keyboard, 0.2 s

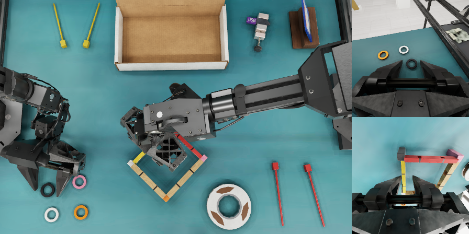R -55 734 84, -8 99 -11, 73 -1 -68, 29. L -297 749 -5, -20 50 -84, -97 0 23, 50. Camera 766, 0 98 21, 100 0 0

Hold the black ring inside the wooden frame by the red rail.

R> d4 r20 s1 q2 L> f1
